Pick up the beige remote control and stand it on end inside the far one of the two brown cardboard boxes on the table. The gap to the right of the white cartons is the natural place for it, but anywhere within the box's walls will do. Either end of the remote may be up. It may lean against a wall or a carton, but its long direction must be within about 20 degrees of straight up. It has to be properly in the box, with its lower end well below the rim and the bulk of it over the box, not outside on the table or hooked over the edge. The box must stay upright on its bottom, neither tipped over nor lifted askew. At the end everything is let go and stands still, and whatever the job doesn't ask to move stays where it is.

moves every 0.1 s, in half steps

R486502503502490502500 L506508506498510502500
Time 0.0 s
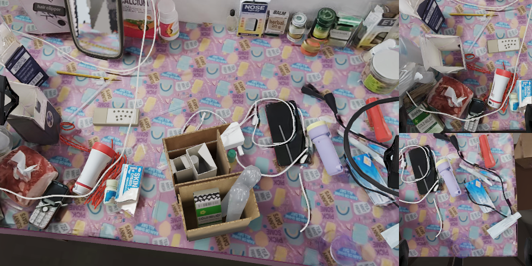C567 R581630298505588548599501488098 L420630323505588547599500490098

R472504506502480502500 L513516513498518502500
R449506510506466506500 L522530522496532504495
R429508511509454507500 L530542530494544504495
R419506512511446509494 L539548535492552505493
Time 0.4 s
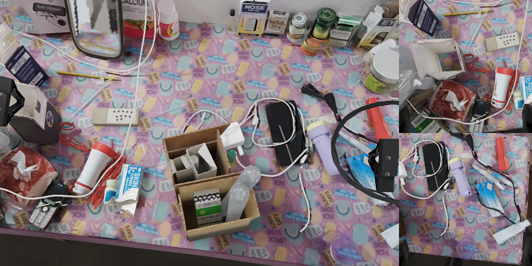C567 R575632300496588548600503503097 L422634326508589544597502477093

R415500512513444509494 L541546537494556504495
R415498512515442509494 L543544535494556504494
R413500512515442511500 L543544533496558504500
R413500510513442511500 L544544531494558504494
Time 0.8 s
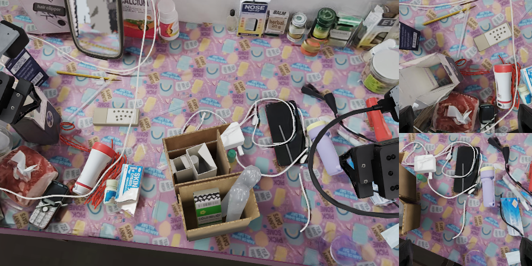C567 R563633302480585548595506529090 L427641332516591538588504454086

R413498510515442511500 L542546531494558504500
R413500510513442511495 L542544531494558504494
R413504510511442511495 L542540531496558504500
R413508512509440513495 L543534533498558502494
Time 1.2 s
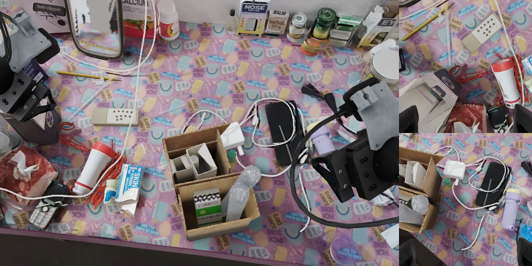C567 R551633304464581546584507554085 L432649337521594528573504432078

R413510512509440513500 L545530533498558502500
R415510510509440513500 L545532533498558502494
R412508508509442513500 L544534529496558502500
R412506506509442513495 L542536527494558502494
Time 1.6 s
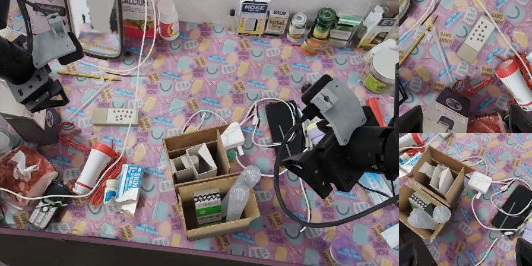C567 R539636306449578536565508576083 L437656343524595520552505415071

R414504508511442513495 L542536525494558500500
R414500508511442515494 L540546521492558501495
R414494508513442515500 L539556513490558501500
R420490506513444515500 L534570505490554501500
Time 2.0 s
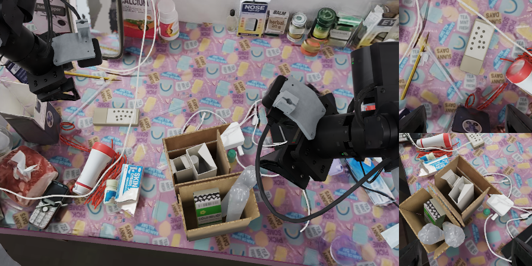C567 R527639308438575522542507590076 L442664349525596512528505404066

R428488503513448515500 L530578502490548501500
R438490501509456513500 L524576500492540499500
R438492497507456514495 L520578497492532499500
R439494492505458512495 L516574493492526499500
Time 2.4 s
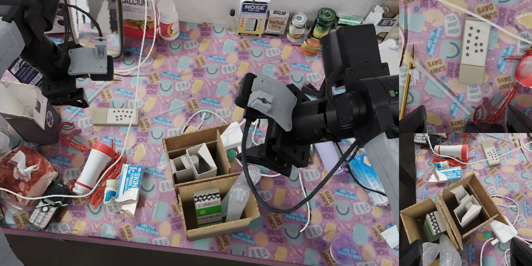C567 R518639311432572513521502598073 L444675351524597506511503401066

R443494490503460512500 L514566493492522499500
R449496488501464512500 L512550493494518498500
R455494487499468512500 L509538491494514496500
R461494487497472510500 L509530489492510497500
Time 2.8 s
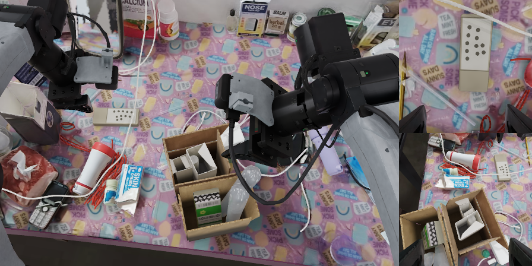C567 R512639312429570504505499600072 L445681352524597505504504400066

R467494486497476508500 L509526487492508497500
R471494484495478508500 L509526485490508497500
R473496482495480508500 L509526481490506499500
R477494484495484508500 L509524481488506499500
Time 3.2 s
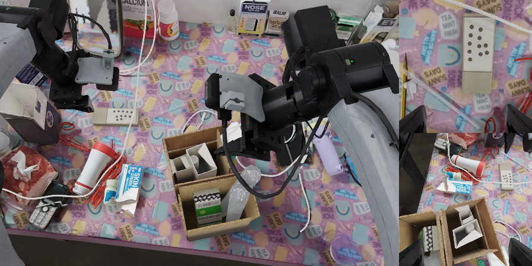C567 R509639313428569500498497600072 L445682352524597505502505400066

R481496483492488507500 L509526479488506499500
R485494483492492507500 L509528481488506499500
R487494485492494507500 L507526481490506499500
R489494483490494507500 L507522479488504499500
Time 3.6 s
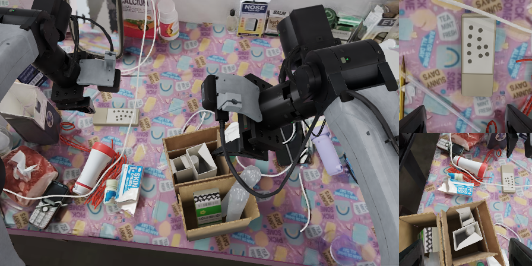C567 R508640313428569499495496600072 L445684352524597505501504400066

R489494485490494507500 L507520479488504499500
R489494485490496507500 L507516481488504499500
R489494485490496507500 L507516481488504499500
R489494485490496507500 L507516481490504499500
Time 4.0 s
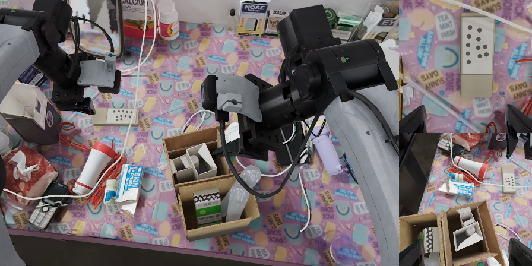C567 R508639313428569498494496600072 L445684352524597504501504400066

R489494485490496507500 L505514482490504499500
R489494485492496507500 L505512482490504499500
R489494485490496507500 L505514480490504499500
R491496485490496507500 L505512480490504499500
R491494485490496507500 L505512480490504499500
R489494485492496507500 L507512479488502499500
R491496485492496507500 L505512480488502499500
R491496487492496507500 L505512480488502499500
R491496485490496507500 L505512480488502499500
R491496485490496505500 L505512480488502499500
R491496485490496505500 L505512480488502499500
R491496485490496507500 L505512482490502499500
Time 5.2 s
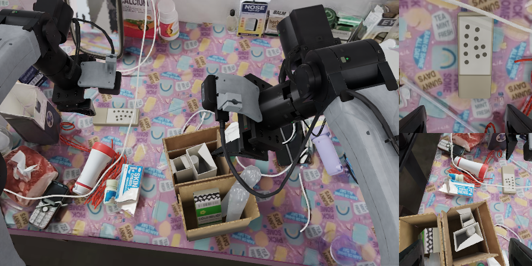C567 R508639313428569498494497600072 L445685352524597503500503400066

R491496487492496507500 L505506486492502497500
R491496487492496507500 L505502490
R491496485492496507500 L505500492
R491496485490496505500 L506500494
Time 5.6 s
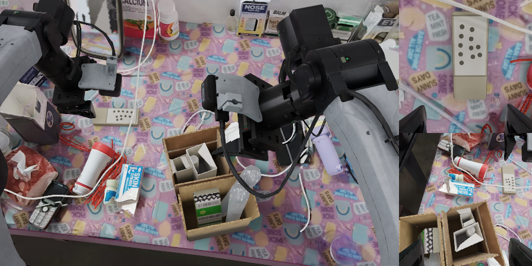C567 R508639312428569498494497600072 L445686350524597500500500400066

R491496485490496505500 L506500494
R491496485490496505500 L506500494
R491496487492496507500 L506500494
R491496487492496507500 L504500496
R491496487492496507500 L504500496
R491496485490496505500 L508528493
R491496485490496505500 L512548493
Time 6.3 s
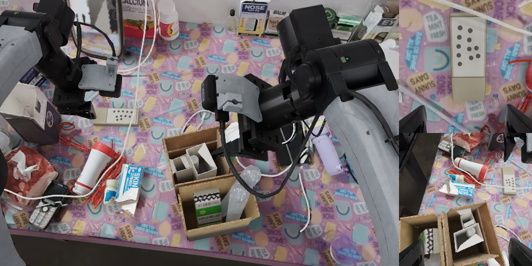C567 R507639312427569498494497600072 L445688350524597499499499400066

R491496487492496505500 L513562491
R491496489492496505500 L514552501
R491496491494496504500 L513540509
R491496491494498504500 L511532513508500497500
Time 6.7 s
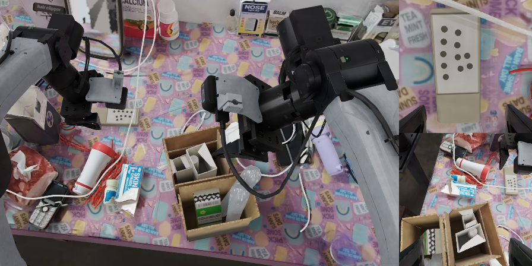C567 R507639312427568497494498600072 L447696348524597497498498400066

R491496491494498504500 L511528509506498498500
R491496491494498504500 L511526507
R493496490494498504500 L509524507
R493498490494498504500 L506524506
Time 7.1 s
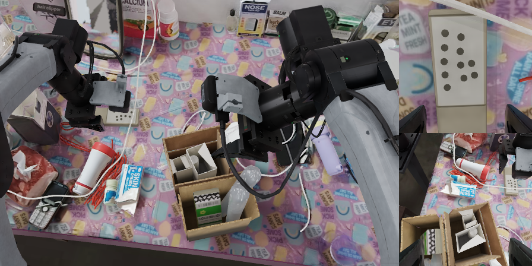C567 R507639312427568497493498600072 L448699348524597499497499400066

R493498490494498504500 L506524504
R493498490494498504500 L506524504
R493498490492498503500 L506516504
R493498488492498503500 L504510504
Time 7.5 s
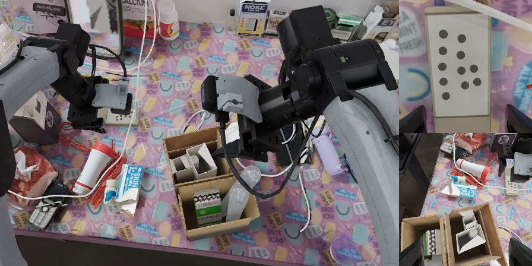C567 R507639312427568497493498600072 L448702349524597499497499400066

R493498490494498502500 L504506502
R493498492 L504504500
R496498494 L504506500
R496498494 L502506500
R496498494 L502504500
R496498494 L502504500
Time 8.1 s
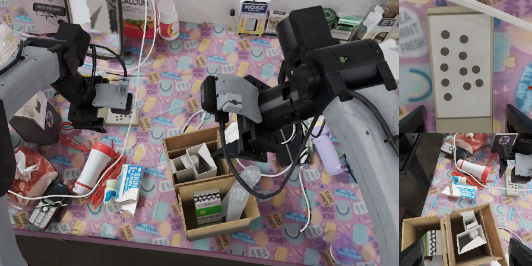C567 R507639311427568496493498600072 L448702349525597499497500400066

R496498494 L502504500
R496498494 L502504500
R496498496 L502504500
L502504498
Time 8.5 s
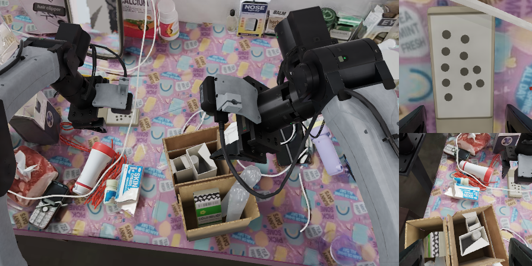C567 R506639311426567495493500600072 L448702349525597499498500400066

L502504498
hold
hold
hold
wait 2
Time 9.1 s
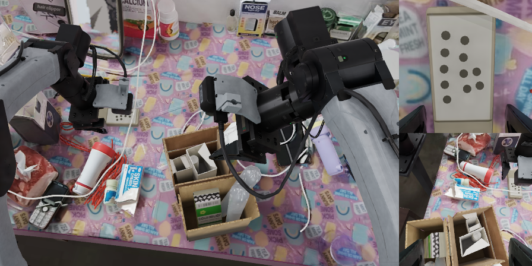C567 R506639311426567494492500600072 L448703349525597499499500400066

L500500500500500500460
L500500500500500500460
L500500500500500500460
L500500500500500500460
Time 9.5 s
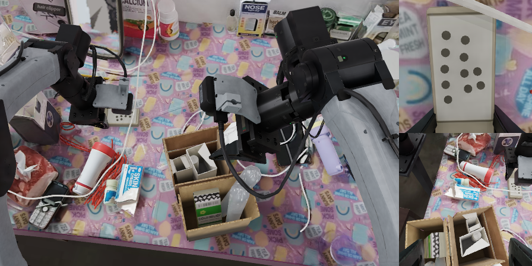C567 R506639311426567494492500600072 L448703349525597499499500400041

L500500500500500500460
L500500500500500500460
L488482501
L478466500
L470428500500500496490
L464392503501500492490
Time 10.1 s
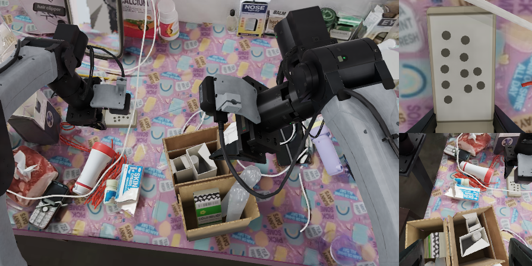C567 R506639311426567494492500600072 L447701348526597497500497400041

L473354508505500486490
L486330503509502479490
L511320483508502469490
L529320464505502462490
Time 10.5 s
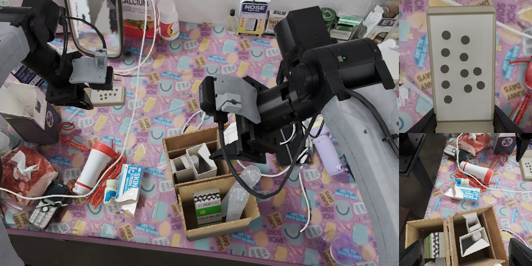C567 R506639311426567494492500600072 L445681351535594501503500400028

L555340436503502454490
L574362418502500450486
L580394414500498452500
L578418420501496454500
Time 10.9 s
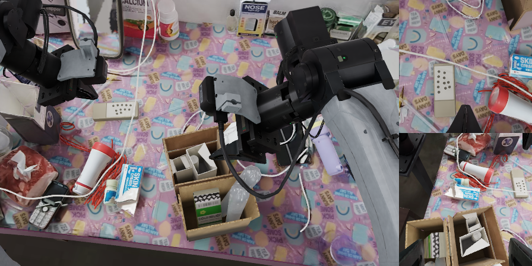C567 R506639311426567494492500600072 L453663340555584501504499400000

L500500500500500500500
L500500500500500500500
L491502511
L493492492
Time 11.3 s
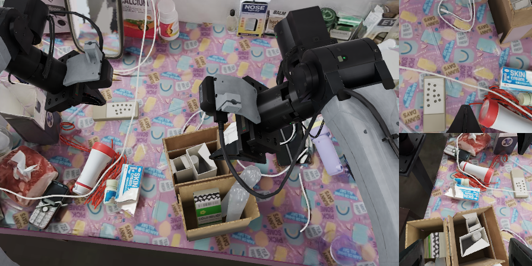C567 R506639311426567494492500600072 L456664339557582499504496400000

L494484496
L496484496
L485510509505500512540
L476536524506500524540
L472546528506500526540
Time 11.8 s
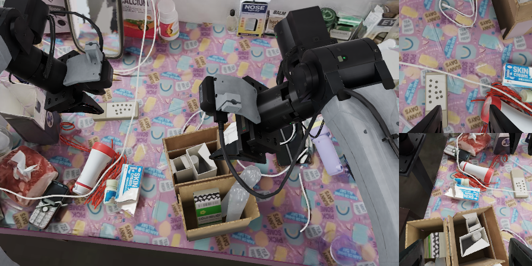C567 R506639311426567494492500600072 L455665340555583500504497400039

L467564539504498532524
L465570543505498536516
L469562538506498534505
L465562541507498536500
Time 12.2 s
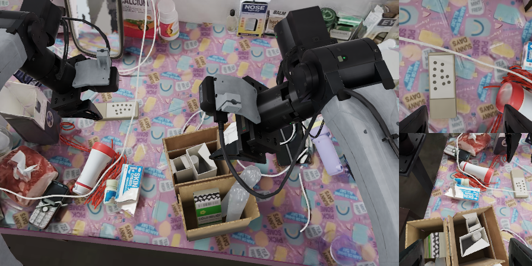C567 R506639311426567494492500600072 L451677345542591499505497400063

L463564545509498535500
L465558541506498534500
L472562534508498527500
L478556528507498520500
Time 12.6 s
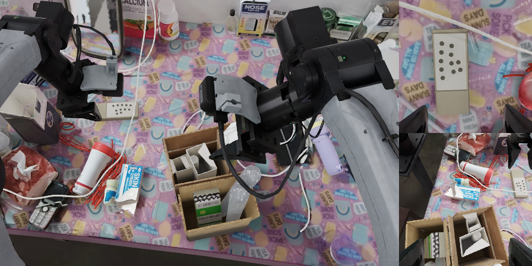C567 R506639311426567494492500600072 L448687349530595500506498400063

L484552521507498516500
L487542519507498512500
L491536515507500510500
L495528514507500508500
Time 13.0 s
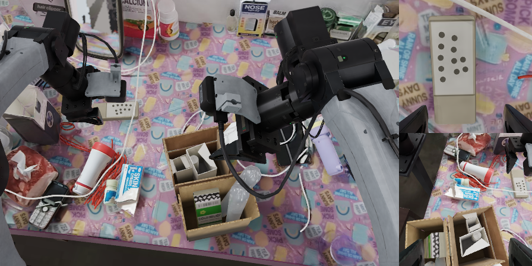C567 R506639311426567494492500600072 L447694350527596501506499400063

L495526512506500506500
L495524510504500506500
L495522508502500506500
L497520508502500506500
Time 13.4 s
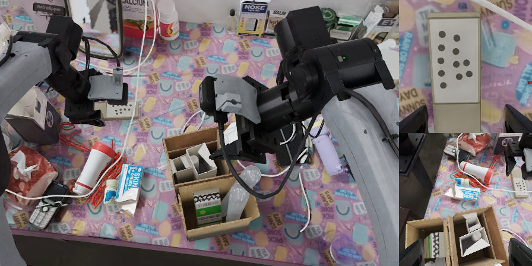C567 R506639311426567494492500600072 L447698351527596502506500400063

L496520506502500506500
L496518504502500506500
L494514504502500506500
L494508506502500506500
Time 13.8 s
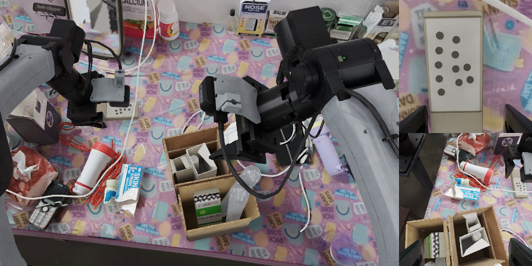C567 R506639311426567494492500600072 L448700351527596502507500400063

L492504505502500506500
L492502505502500506500
L492502505502500506500
L492502503502502506500
L492502503502500506500
L492502503502500506500
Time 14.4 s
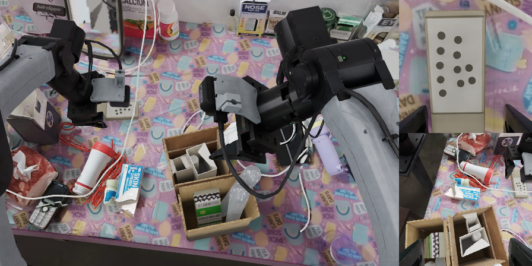C567 R506639311426567494492500600072 L448701351527596502507501400063

L492502503502500506500
L492500503502500506500
L492500503502502506500
L492498503502502506500
L492498505502500506500
L492498505502500506500
L492498505502502506500
L492498505502502506500
L492498505502500506500
L492498505502500506500
L492498505502500506500
L492498505502502506500
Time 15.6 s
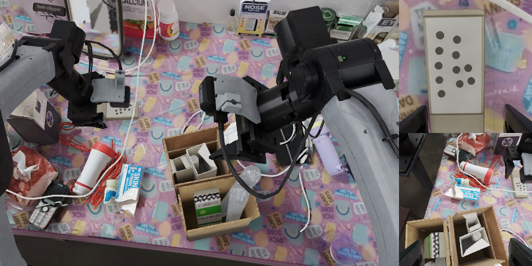C567 R506639311426567494492500600072 L448701351527596502507501400063

L492498505502500506500
L494498504
L496498504
L496498504
L496498502
L496502506502502504494
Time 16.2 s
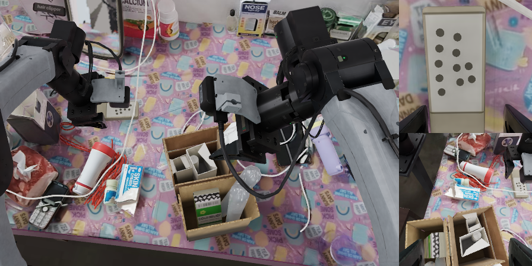C567 R506639311426567494492500600072 L447701351526596503507501400063

L497508508502502504494
L497510508
L497508508
L497504508
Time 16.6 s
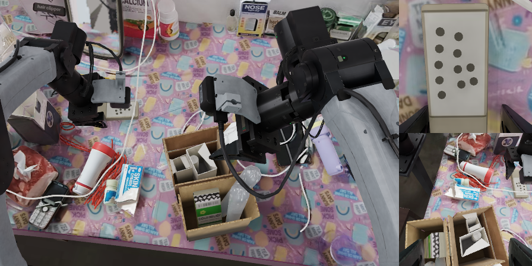C567 R506639311426567494492500600072 L447702351526597502507501400058

L496500506
L496500506
L496500506
L496500506
L496500506
L496500506
L496500506
L496500506
L498498506
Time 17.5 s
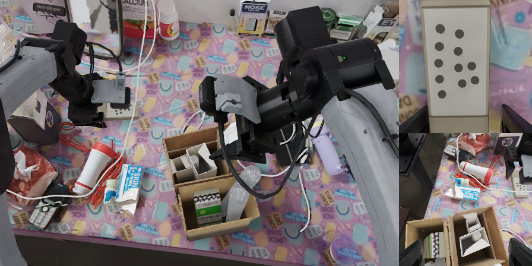C567 R506639311426567494492500600072 L447703351525597502507501400058

L498496506
L500496506
L500496506
L500496506
L500496506
L500496506
L500496506
L500496504
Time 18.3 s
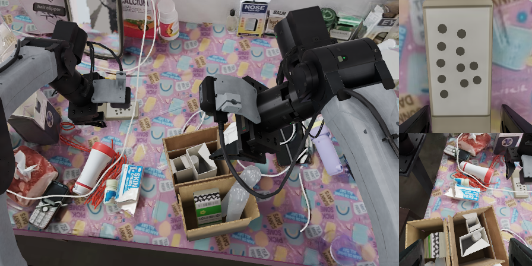C567 R506639311426567494492500600072 L447702352524597503507501400058

hold
hold
hold
L500498500500500500460
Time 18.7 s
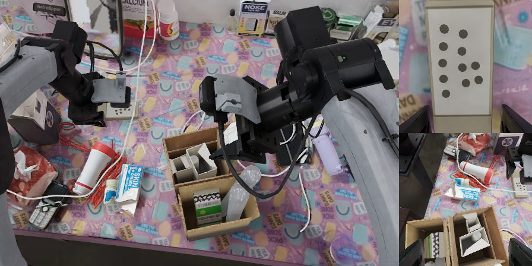C567 R506639311426567494492500600072 L447702352524597503506502400050

L500498500500500500460
L500500500500500500460
L500500498498500500460
L500500498498500498460
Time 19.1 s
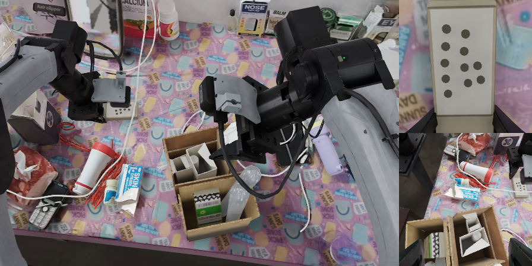C567 R506639311426567494492500600072 L447702352524597504506502400041

L492480497
L482462495
L478424496500500494490
L475392494499498490490
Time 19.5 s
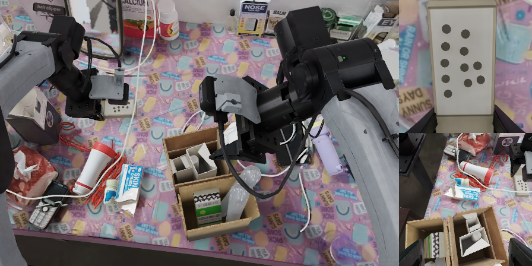C567 R506639311426567494492500600072 L445699353524597502505501400042

L481360491501498482490
L493334486502498474490
L518324467503500464490
L536326447501500456490
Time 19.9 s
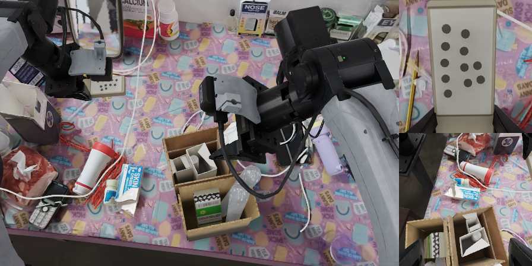C567 R506639311426567494492500600072 L444678355533594506507504400042

L562350417498500448490
L583368402500500442490
L587396399500500444490
L585418407498498448490
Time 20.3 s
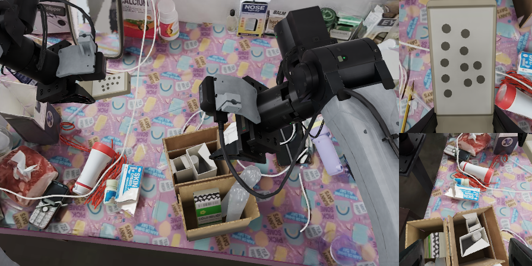C567 R506639311426567494492500600072 L452662343552585507506504400041

L585434424500498450490
L564450449501496460490
L561454451503494464490
L564454447505494464490
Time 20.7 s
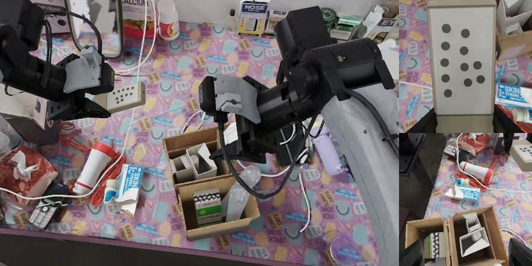C567 R506639311426567494492500600072 L461658333564577507507503400041

L573456432505496462490
L560454449505496466490
L557462454506496469490
L559474454504494472490
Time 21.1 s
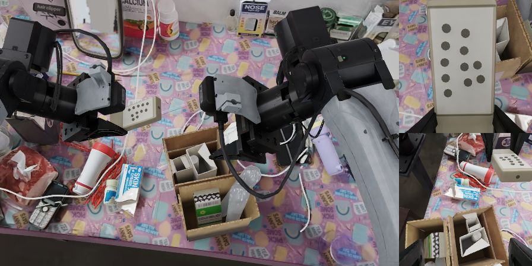C567 R506639311426567494492500600072 L470656324572569508508503400041

L562484441502496472490
L555476452504496474490
L546472465506496475490
L538476473506496477490
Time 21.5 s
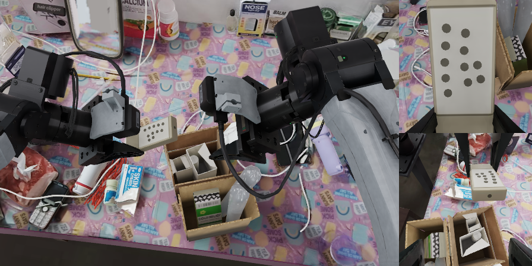C567 R506639311426567494492500600072 L477657315576565508509502400042

L536482471505496482490
L532482472503498482490
L523478484503496486490
L517480489505496486490
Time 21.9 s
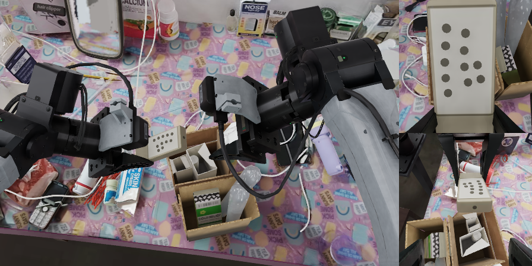C567 R506639311426567494492500600072 L481658312578562508509502400042

L515482489505498488490
L515484485505498488490
L515482485505498490490
L513482487505498490490
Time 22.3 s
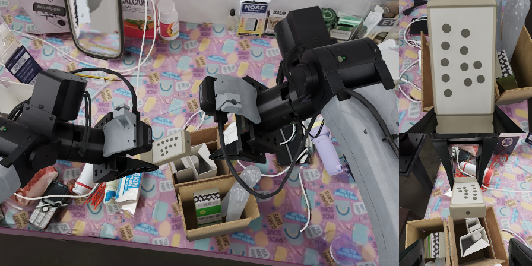C567 R506639311426567494492500600072 L483658309580560508509501400042

L511484489505498490490
L509486491505496492490
L508486493505496492490
L506484496505498492490
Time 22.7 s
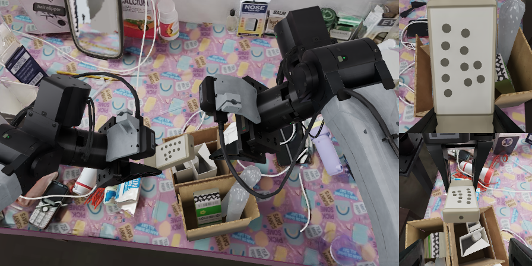C567 R506639311426567494492500600072 L485658308580559508509501400042

L502482500505498492490
L500484500506498494490
L500484500506498494490
L500484500506498494490
L500484500506498494490
L500484500506498494490
L500484500506498494490
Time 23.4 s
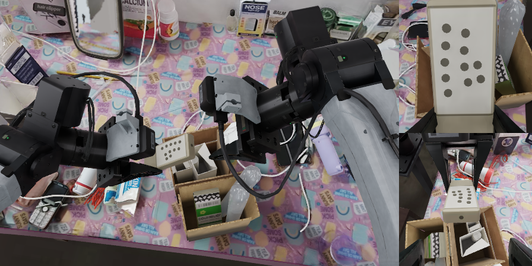C567 R506639311426567494492500600072 L485658308581558509510502400042

L500486500504498494490
L502490500
L502496500
hold
